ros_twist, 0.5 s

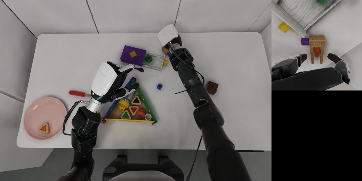R 649 -159 41, 22 -36 -91, 85 53 0, 51, tips -13 116 172, -11 190 169, -14 119 104, -35 126 109, -55 129 107. L 384 -1 278, 26 -82 -51, 64 -25 73, 42, tips 3 118 176, 1 183 172, 10 120 106, 31 124 110, 49 127 105. Camera 150 -7 849, 32 2 -95, -2 -100 -3

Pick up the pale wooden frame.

right_twist: {linear: {x: 0.000, y: 0.000, z: 0.000}, angular: {x: 0.00, y: 0.00, z: 0.00}}
right_gripper: {position: 0.058}
right_thumb: {thumb_x: 0.000, thumb_y: 0.000, thumb_z: 0.000}
right_index: {index_x: 0.000, index_y: 0.000, index_z: 0.000}
right_middle: {middle_x: 0.000, middle_y: 0.000, middle_z: 0.000}
right_ring: {ring_x: 0.000, ring_y: 0.000, ring_z: 0.000}
right_little: {little_x: 0.000, little_y: 0.000, little_z: 0.000}
left_twist: {linear: {x: 0.049, y: 0.091, z: -0.058}, angular: {x: -0.34, y: 0.55, z: -0.05}}
left_gripper: {position: 0.056}
left_thumb: {thumb_x: 0.000, thumb_y: -0.005, thumb_z: 0.001}
left_index: {index_x: 0.000, index_y: 0.005, index_z: 0.000}
left_middle: {middle_x: 0.000, middle_y: 0.000, middle_z: 0.000}
left_ring: {ring_x: 0.000, ring_y: 0.000, ring_z: 0.000}
left_little: {little_x: 0.000, little_y: 0.000, little_z: 0.000}
